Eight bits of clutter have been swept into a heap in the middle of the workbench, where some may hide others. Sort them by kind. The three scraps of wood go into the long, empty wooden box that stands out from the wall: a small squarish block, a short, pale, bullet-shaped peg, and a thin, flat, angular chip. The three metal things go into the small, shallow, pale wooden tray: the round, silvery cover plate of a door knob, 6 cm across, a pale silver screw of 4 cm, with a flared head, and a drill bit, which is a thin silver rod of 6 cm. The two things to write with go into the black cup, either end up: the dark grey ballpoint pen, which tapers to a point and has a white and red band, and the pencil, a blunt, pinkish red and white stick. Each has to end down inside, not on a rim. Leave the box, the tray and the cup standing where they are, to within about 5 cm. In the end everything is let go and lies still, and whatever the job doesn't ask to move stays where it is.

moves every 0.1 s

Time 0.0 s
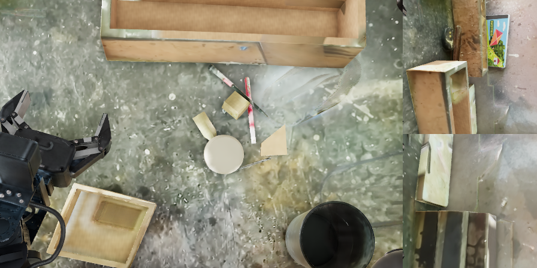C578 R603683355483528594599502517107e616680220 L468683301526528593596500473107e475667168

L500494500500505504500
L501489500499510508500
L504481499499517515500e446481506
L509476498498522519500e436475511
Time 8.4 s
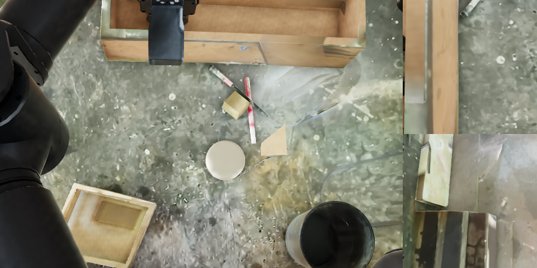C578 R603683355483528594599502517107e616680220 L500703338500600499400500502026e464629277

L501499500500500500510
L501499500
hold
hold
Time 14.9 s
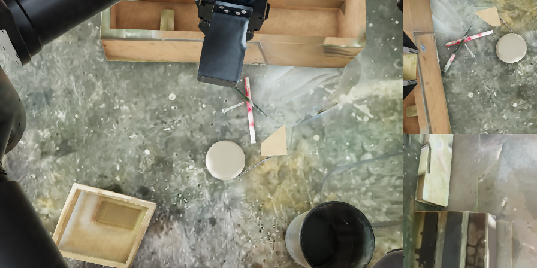C578 R603683355483528594599502517107e616680220 L520677325502600499401502517032e459614278

L487516546501479500490
L492537529500489500490
L496551516499497499490
L499550504e517528501
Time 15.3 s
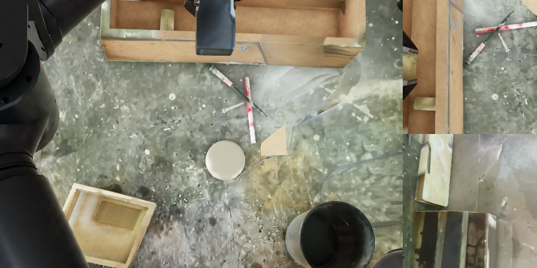C578 R603683355483528594599502517107e616680220 L516691337502600501400502503032e465619280

L500542499e513525499
L504530497
L503523497
L502511498499500500514
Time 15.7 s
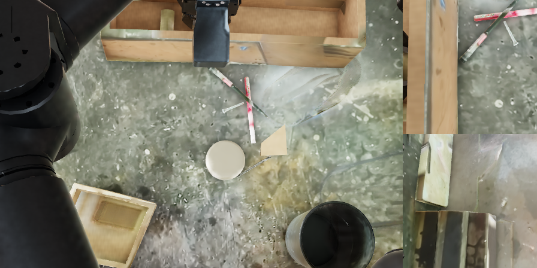C578 R603683355483528594599502517107e616680220 L516702337502600500400502503032e469625280

L501504498499500500512
L501500499500500500510
hold
hold
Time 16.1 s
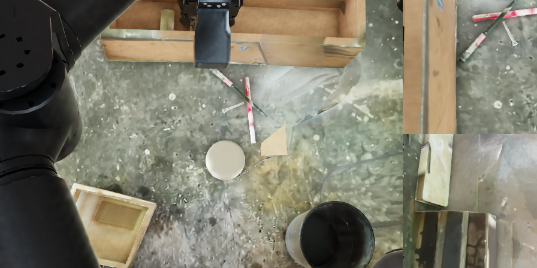C578 R603683355483528594599502517107e616680220 L516702337502600500400502503042e469625280

hold
hold
L501489499
L501476499
L504457497
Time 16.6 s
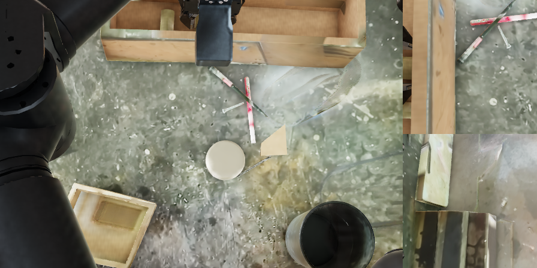C578 R603683355483528594599502517107e616680220 L516699336501600499400502503042e468624280

L506444494
L513451482501506499500
L519463472501510499500
L526484457501518500505
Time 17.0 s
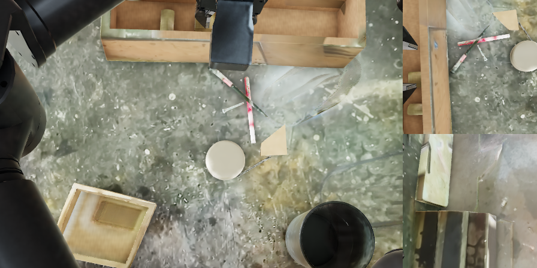C578 R603683355483528594599502517107e616680220 L521680328502600498400502509042e461618279

L530498450501525500505
L532510445500528500506
L532518444500528501500
L532522444500528501505
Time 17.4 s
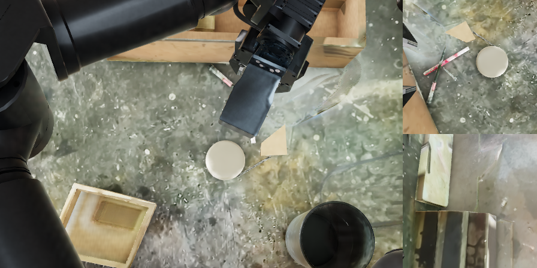C578 R603683355483528594599502517107e616680220 L536683306500600500413500549050e464621279

L532524444499528500500
L526528453499525500500
L521531461499522500500
L512531477499514500500
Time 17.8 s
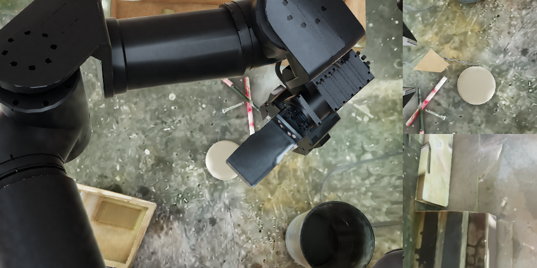C578 R603683355483528594599502517107e616680220 L546694290500600501434500575052e472628280

L506531488499509500500
L501526496499504501500
L501520496
L501510498
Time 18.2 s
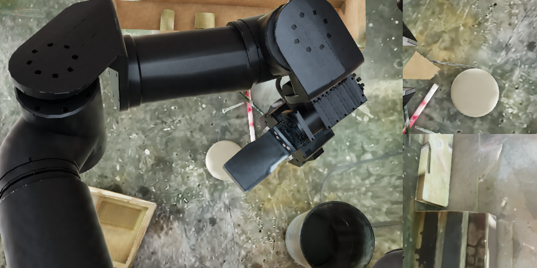C578 R603683355483528594599502517107e616680220 L546703288499600501438499578052e475633279

L501504498
hold
hold
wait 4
L501503500
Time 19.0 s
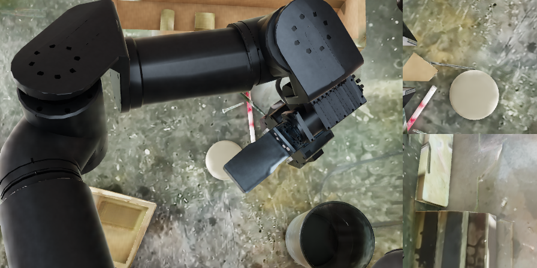C578 R603683355483528594599502517107e616680220 L547705288499600500438500579052e475634279

L501505501
L500506500
L500506500
L500507500
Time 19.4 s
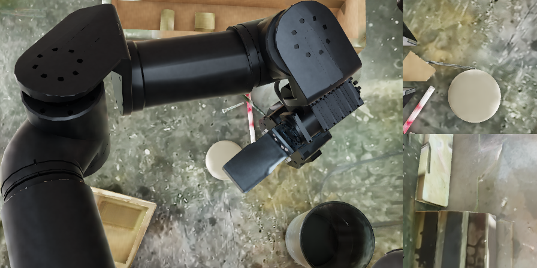C578 R603683355483528594599502517107e616680220 L546707288499600500438500579052e476635278

L501506500
L501506499
L500506499
L500505500
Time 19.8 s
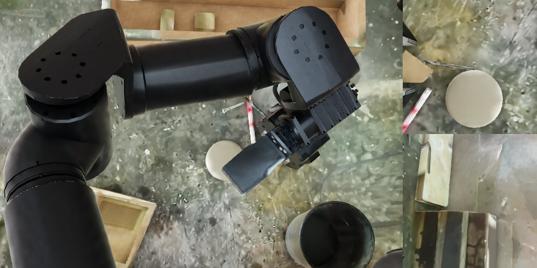C578 R603683355483528594599502517107e616680220 L547709288499600500438500579052e476637278

L500505500
L501505500
L500500500
L500500500
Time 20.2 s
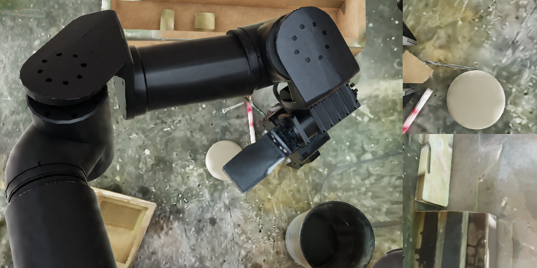C578 R603683355483528594599502517107e616680220 L547710288500600500438500579053e477637278

hold
hold
L499500501500500500489
L499499501500500500489
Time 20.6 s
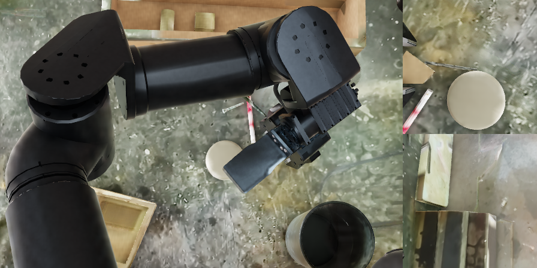C578 R603683355483528594599502517107e616680220 L547710288500600500438500579048e477637278

L499499500500500500460
L499500500500500500460
L499501500500500500461
L499501500500500500461
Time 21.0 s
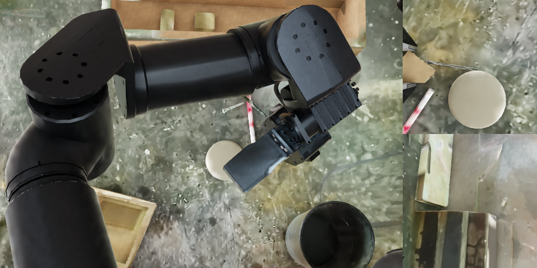C578 R603683355483528594599502517107e616680220 L547709288500600500438500579039e477636278

L499501500500500500461
L499493500
L499485500
L499471502
L499461502
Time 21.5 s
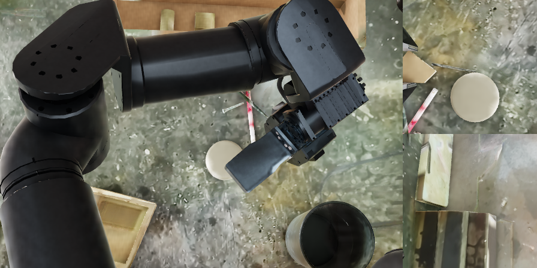C578 R603683355483528594599502517107e616680220 L547702287500600498438501579039e476633279

L499474504
L499491504
hold
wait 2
L500487501500494499490
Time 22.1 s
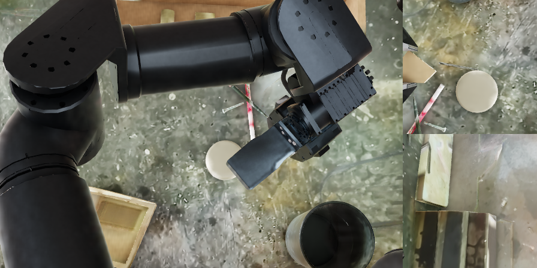C578 R603683355483528594599502517107e616680220 L547697288500600499437501578039e474629280

L500474501499488497490
L499456507499481495490
L498442513499475494490
L496446530499473493490
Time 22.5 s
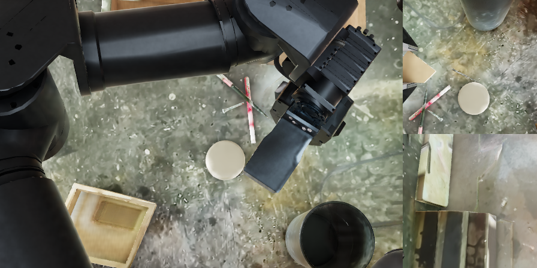C578 R603683355483528594599502517107e616680220 L547682290506600497419507559039e466623279

L494456543499474493490
L490474556498472493490
L489487564498471493490
L488502566497470493490
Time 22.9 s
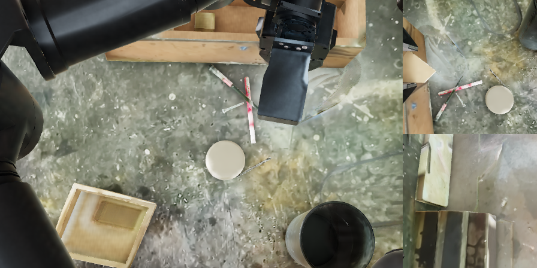C578 R603683355483528594599502517107e616680220 L542670314518598500403518517039e460619278

L490510564497470492490
L490525555497476494490
L492535547498483496490
L495546530498491498490
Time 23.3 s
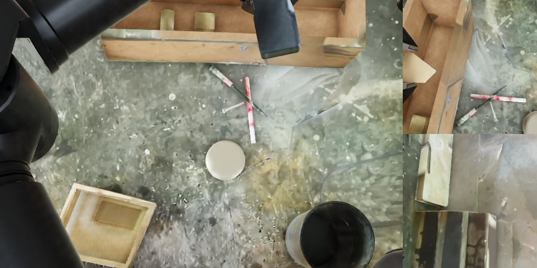C578 R603683355483528594599502517107e616680220 L537680336526596505404526487039e463623278

L497553516
L499548504e516523499
L500539499e511520497
L503528498
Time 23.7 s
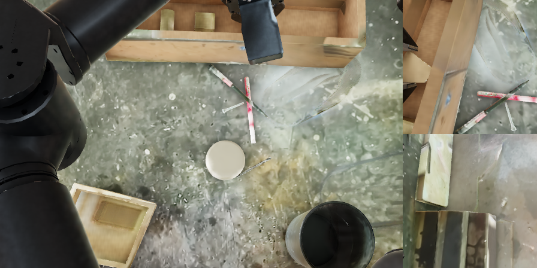C578 R603683355483528594599502517107e616680220 L536696339525597505405526485039e469629279

L501521498
L501511498500500500514
L501504498500501500512
L502500499500501500510
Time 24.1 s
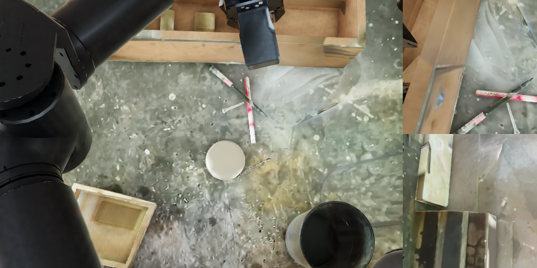C578 R603683355483528594599502517107e616680220 L537701339526597504405526486048e470631278

hold
hold
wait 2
L500487500
L500473500
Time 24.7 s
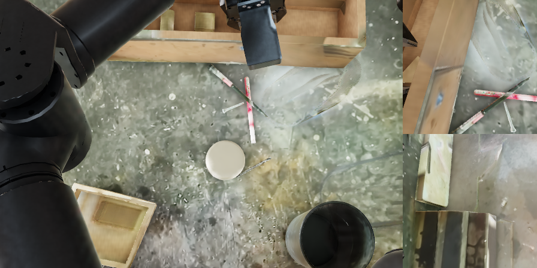C578 R603683355483528594599502517107e616680220 L537700338525597504404525486050e470631278

L501453495
L501441488
L502451473502509500496
L502467461503517502500
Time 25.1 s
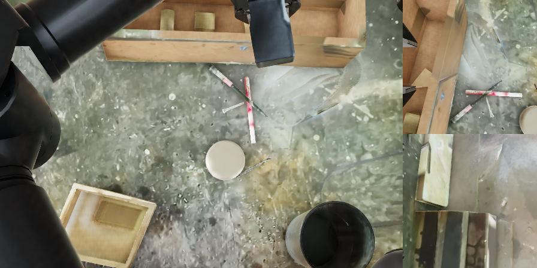C578 R603683355483528594599502517107e616680220 L537681333524597503404525490049e462625278

L501489450503526505488
L501502444503532506490e495506496
L500513442503533507485e499511497
L502518442503532506490
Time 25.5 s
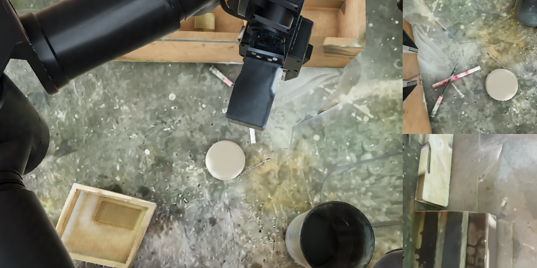C578 R603683355483528594599502517107e616680220 L538680308515599499408514538032e460626276

L501521442503533507485
L501523442503534507489
L502528449502532507491
L501531455502530507500
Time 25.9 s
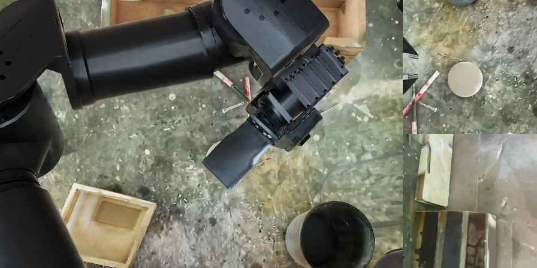C578 R603683355483528594599502517107e616680220 L539690287503600500435502576018e464630277

L501532472501521505500
L501532486500514503500
L500527494499506501500
L501522495e503509497
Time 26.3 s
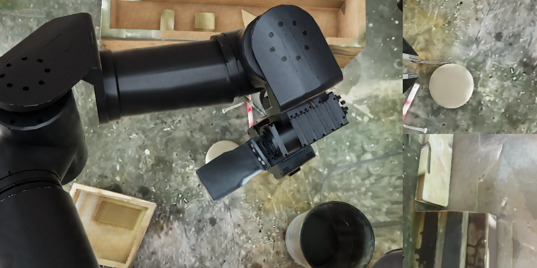C578 R603683355483528594599502517107e616680220 L539702282499600501449499586017e469636276

L501512497e500502499
L500503499
hold
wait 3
L501503499500501500500
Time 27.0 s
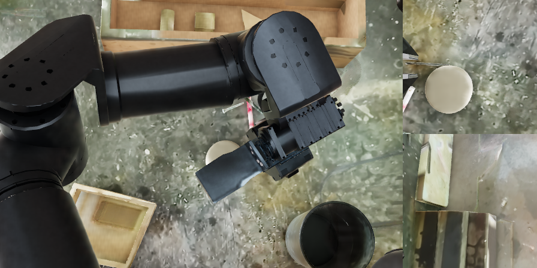C578 R603683355483528594599502517107e616680220 L539704282499600500449500586017e469637276

L501506498500502500500
L501507497500503500500
L501507497
L501507498
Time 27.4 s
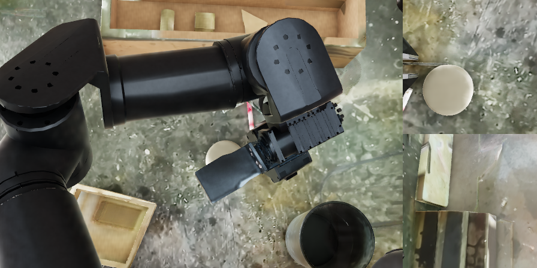C578 R603683355483528594599502517107e616680220 L540706282499600501452499587017e470638276

L500506498e500496502
L500506498e500494503
L499505501
L499505500
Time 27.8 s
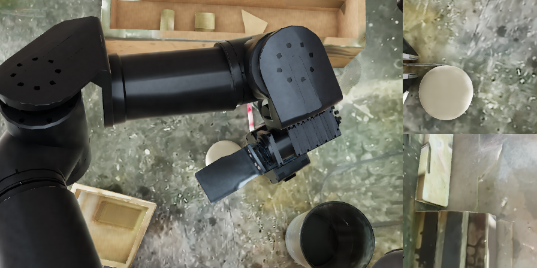C578 R603683355483528594599502517107e616680220 L540709282499600501452499587017e470637276

L500506499
L500507498
L500500500
L500500500
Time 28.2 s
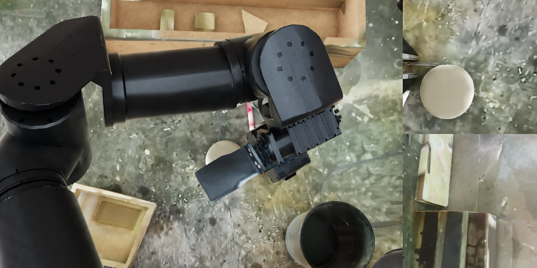C578 R603683355483528594599502517107e616680220 L540709282500600501452499588017e471637276

hold
hold
L500500500500500500482
L500500500500500500482
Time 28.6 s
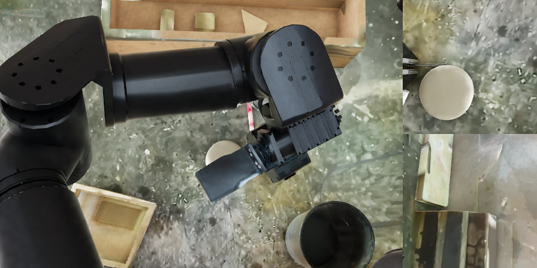C578 R603683355483528594599502517107e616680220 L540709282499600500451500587005e471637276

L500500500500501500492
hold
hold
hold
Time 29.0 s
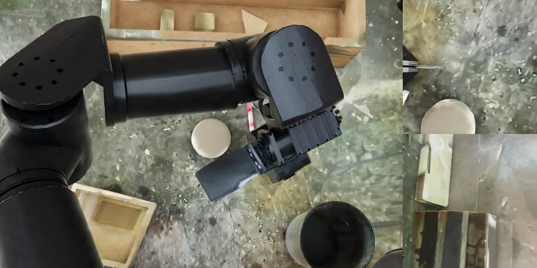C578 R603683355483528594599502517107e616680220 L540709281499600500452499588003e471636276

L500492500
L500484500
L500471501
L499462502
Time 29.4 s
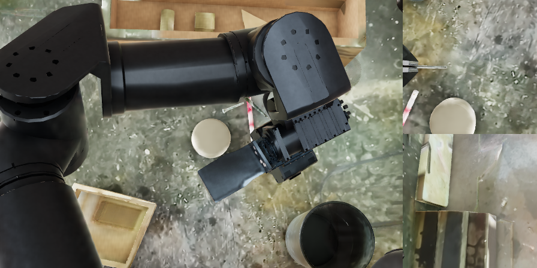C578 R603683355483528594599502517107e616680220 L541700281500600499452501588003e470632278

L499476504
L498493504
L498501500
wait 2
L490499497500495500497
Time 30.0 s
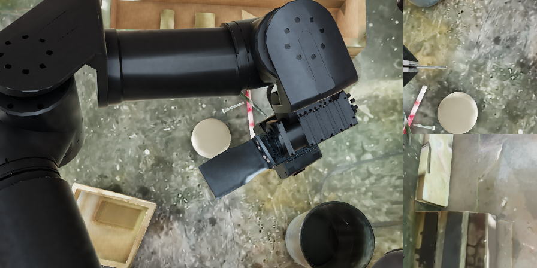C578 R603683355483528594599502517107e616680220 L540696281500600500451500587003e467628278

L482498494500491500497
L464498487500485500497
L452497480499479500497
L443496477499475499497
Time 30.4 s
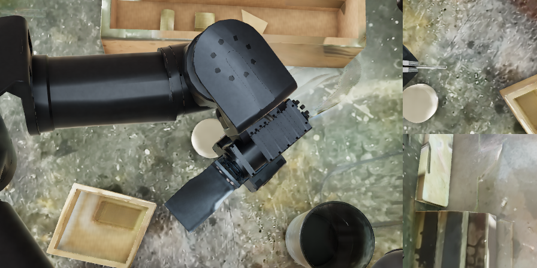C578 R603683355483528594599502517107e616680220 L524694276500600501430499572003e450627269

L441495476499474499497
L439495476499473500497
L440495476499473500497
L442498476499474499497
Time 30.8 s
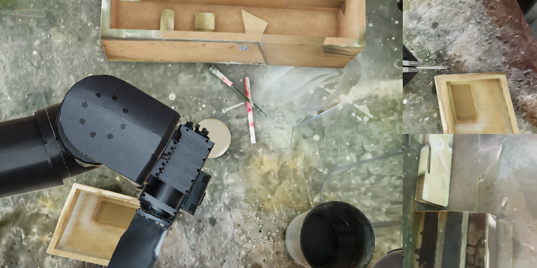C578 R603683355483528594599502517107e616680220 L500692266501600500408500540003e426622244

L443501477500475500497
L454508481500484501497
L464514485499494500497
L481522490
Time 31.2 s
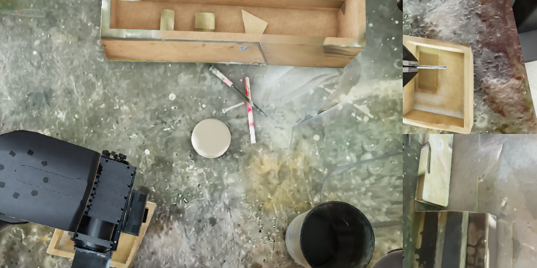C578 R603683355483528594599502517107e616680220 L483696260501600501402500522003e417614224

L492527495
L500525496
L500520496
L500510497499500500514
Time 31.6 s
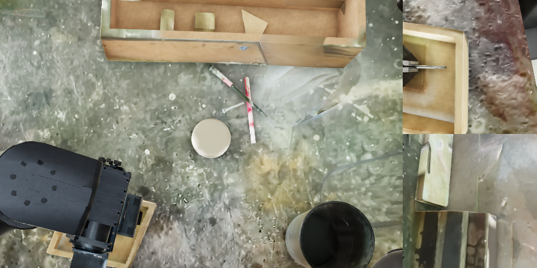C578 R603683355483528594599502517107e616680220 L482705259500600501402500522004e417616224

L501502497499500500510
L501500499500500500507
hold
hold
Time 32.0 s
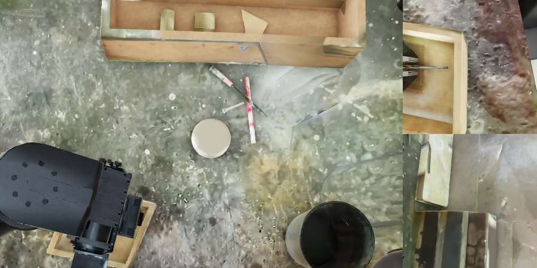C578 R603683355483528594599502517107e616680220 L482705259500600501402500521012e417616224

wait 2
L502487500
L503474501
L515469515501497500500
L527469525501494500500
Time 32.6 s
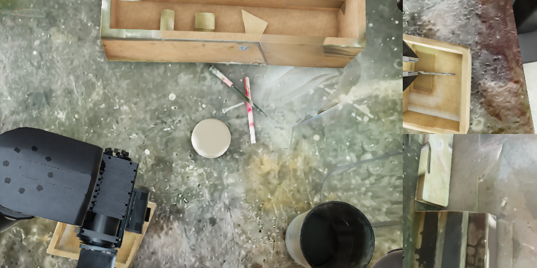C578 R603683355483528594599502517107e616680220 L485697260500600498402500519012e417615225

L542479535502483499500
L549489541502472499500
L552497538500470499505
L553501538500470499505
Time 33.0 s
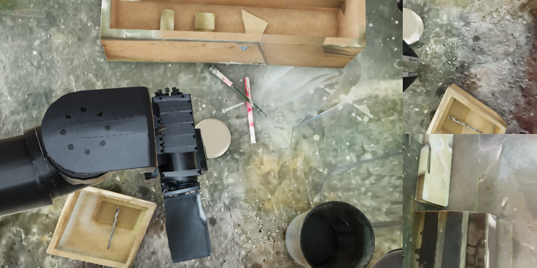C578 R603683355483528594599502517107e616680220 L505692278500600500403500477014e427625245

L554504537500470499506e544537545
L554504536500469499500e551536543
L554506535499469499500
L553507535499471499500
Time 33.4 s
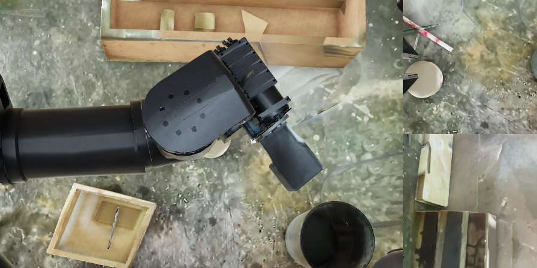C578 R603683355483528594599502517107e616680220 L525693294500600500423501436019e446637262

L544512529500482499500
L535517523500492500500e539501522
L519519514500496500500e522495514
L507514509
